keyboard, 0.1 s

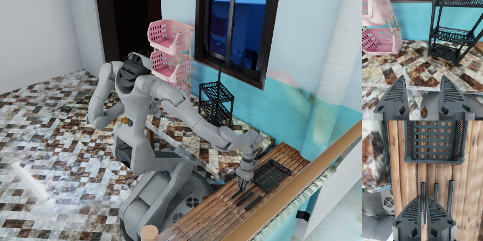R 370 1436 1358, -4 100 -2, 68 1 -73, 16. L -100 1280 1912, 50 70 50, 71 0 -71, 119. Base. Camera 1469, 0 56 83, 100 0 0

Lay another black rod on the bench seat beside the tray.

R> d1 f2 w1 x16
